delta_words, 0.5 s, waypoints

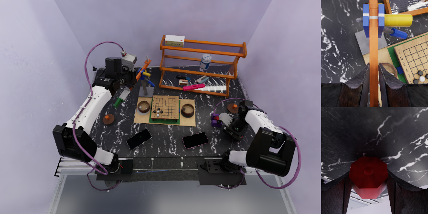R 412 820 275, 0 100 0, 63 0 78, 50. L -166 603 532, 35 56 75, 91 -1 -41, 12. Camera 845, -3 86 51, 100 4 0

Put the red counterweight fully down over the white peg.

R up 51 away 1 tipaway 0 close 42 L right 0 tipaway 0 close 12
